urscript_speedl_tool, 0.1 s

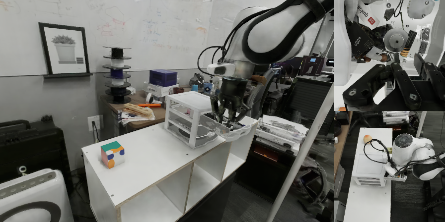R 219 249 501, 0 100 0, 64 0 -77, 32. Camera 396, 3 39 92, 100 -8 0

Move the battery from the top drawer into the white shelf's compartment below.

speedl(in_tool([0.008, 0.002, 0.028, 0.00, 0.00, 0.00]), a=5)
rq_move(165)
